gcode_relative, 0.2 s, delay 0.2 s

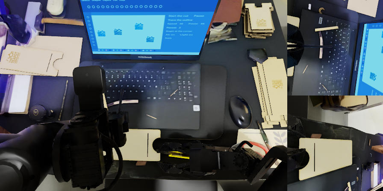R 151 16 35, -2 78 -63, 100 3 1, 25. L 249 136 169, 39 2 -92, 13 -99 3, 6. Camera 153 30 716, 27 7 -96, 6 -100 -6

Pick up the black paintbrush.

T1 G91 G1 X0.0 Y0.0 Z0.0 A0.0 B0.0 C0.0 S18.4
T2 G91 G1 X-12.1 Y-0.1 Z-17.0 A1.0 B-7.8 C-0.8 S2.3
